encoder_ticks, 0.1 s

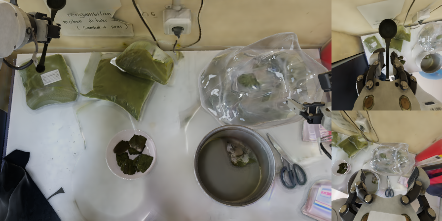R joints -64 -15 101 -121 -6 14 71, 456 -334 360, 76 25 -60, 30 -95 -1, 120. L joints 112 68 -117 -65 -61 1 -65, 574 248 471, 47 -11 -88, -18 -98 2, 15. Camera 223 13 1090, 26 -1 -97, -3 -100 0
1324,1881,3196,668,1978,2202,2855,120,3324,2817,712,1312,1352,2064,1314,15

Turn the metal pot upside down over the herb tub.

1372,1875,3127,681,1983,2175,2853,120,3324,2817,712,1312,1352,2064,1314,0
